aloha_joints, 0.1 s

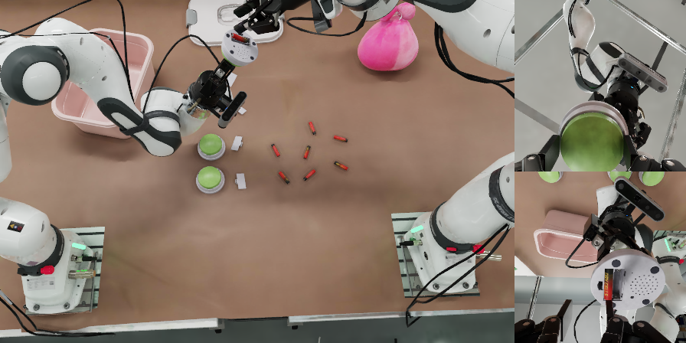R joints 33 -12 9 -120 60 134 96, 386 -11 474, -1 81 -59, -100 -1 0, 36. L joints -18 40 -26 -125 -130 53 -38, 344 5 412, 1 -50 87, 85 -46 -27, 67. Camera -272 -23 1195, 39 -1 -92, -5 -100 -1
[-0.321, 0.697, -0.446, -2.176, -2.278, 0.933, -0.669, 0.79, 0.569, -0.203, 0.156, -2.102, 1.049, 2.331, 1.684, 0.43]

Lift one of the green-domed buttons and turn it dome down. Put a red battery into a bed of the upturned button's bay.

[-0.321, 0.697, -0.446, -2.176, -2.278, 0.933, -0.669, 0.33, 0.569, -0.203, 0.158, -2.103, 1.041, 2.332, 1.696, 0.43]
